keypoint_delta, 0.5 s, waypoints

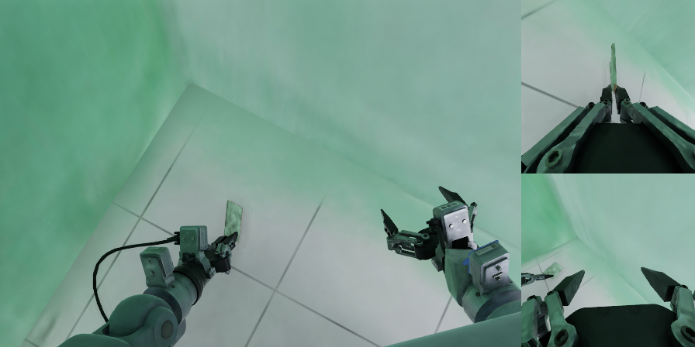R 239 965 247, -29 58 76, 93 -1 36, 101. L -51 1155 224, 42 68 60, 88 -47 -8, 7. Camera 1201, 0 96 29, 100 0 0

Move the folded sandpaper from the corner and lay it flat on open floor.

L494516419545477473561478478
